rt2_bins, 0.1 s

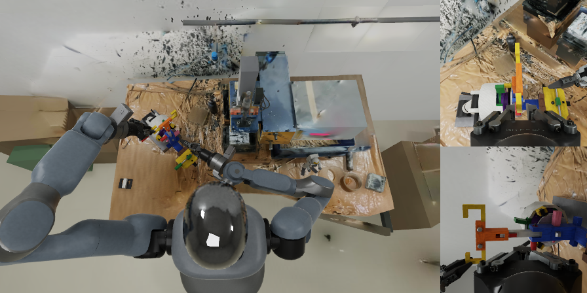R 411 169 255, 57 80 -17, -10 -14 -98, 0. L 419 271 352, 37 -32 -87, -73 -68 -6, 19. Camera -16 -15 1283, 36 1 -93, -1 -100 -1

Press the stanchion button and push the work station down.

0 129 128 128 128 128 128 255 128 128 128 128 128 128 206
